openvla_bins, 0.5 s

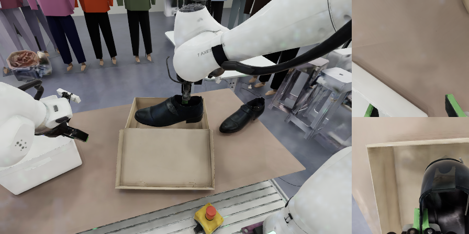R 37 -69 734, -1 62 79, -1 79 -62, 4. L -375 74 685, 5 37 93, 96 23 -15, 83. Camera 617, 1 -75 -66

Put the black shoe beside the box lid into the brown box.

127 171 156 128 128 128 0 128 128 128 128 128 128 255
